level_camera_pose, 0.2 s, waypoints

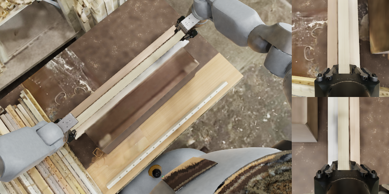R 134 1206 578, -25 97 6, -65 -21 73, 31. L -286 1208 200, 2 96 28, 65 20 -73, 31. Camera 1246, 0 97 26, 100 0 0
R534801395475597506435479573031 L429802300502596528565520427031

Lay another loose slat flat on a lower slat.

R534801395476597507435479573044 L429802300503596528565520427044
